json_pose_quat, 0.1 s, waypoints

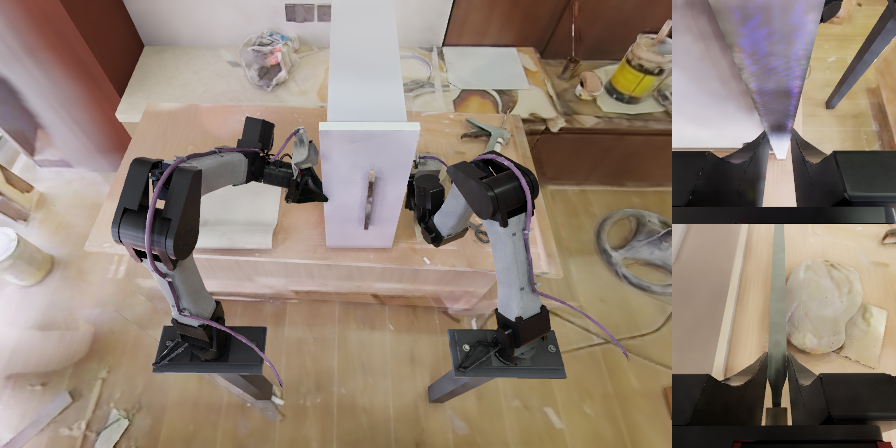R 457 -164 89, 93 4 -36, 4 -100 -1, 19. L 323 81 252, -1 -94 -34, -100 0 1, 20. Camera -189 38 974, 51 2 -86, 2 -100 -1
{"right": {"position": [0.457, -0.164, 0.089], "rotation": [0.016, -0.825, -0.016, -0.565], "gripper": 0.019}, "left": {"position": [0.323, 0.081, 0.252], "rotation": [0.412, 0.581, -0.575, 0.403], "gripper": 0.020}}

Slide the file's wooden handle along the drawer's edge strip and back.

{"right": {"position": [0.472, -0.143, 0.034], "rotation": [0.032, -0.812, -0.026, -0.582], "gripper": 0.000}, "left": {"position": [0.324, 0.082, 0.252], "rotation": [0.411, 0.583, -0.573, 0.403], "gripper": 0.000}}
